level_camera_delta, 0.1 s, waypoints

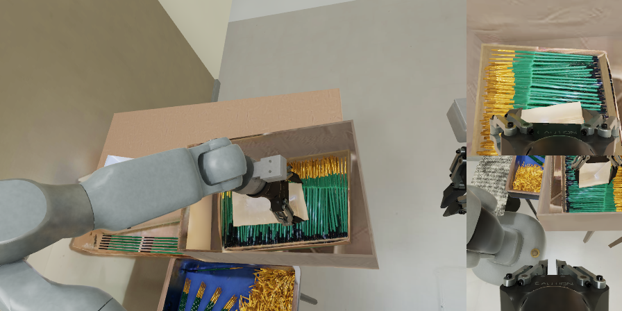R 105 624 176, -34 93 -12, -1 12 99, 14. L -157 817 286, 31 95 2, -6 4 -100, 92. Camera 858, -34 83 45, 92 38 0

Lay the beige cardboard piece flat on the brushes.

R500500500501500500501 L500501501500499500509
